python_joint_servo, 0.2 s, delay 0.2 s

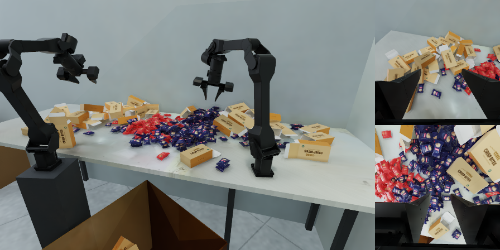R joints 28 101 101 -77 0 38, 324 -229 200, 19 10 -98, -17 -98 -14, 41. L joints 0 70 73 -45 0 -1, 350 399 271, 74 -1 -67, 0 -100 2, 86. Camera -599 -159 405, 94 4 -35, 5 -100 0
right.servo_j([0.485, 1.757, 1.756, -1.349, 0.001, 0.672])
right.gripper.move(0.041)
left.servo_j([0.001, 1.227, 1.274, -0.781, 0.007, -0.012])
left.gripper.move(0.086)

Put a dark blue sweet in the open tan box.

right.servo_j([0.653, 1.944, 1.779, -1.436, -0.010, 0.921])
right.gripper.move(0.043)
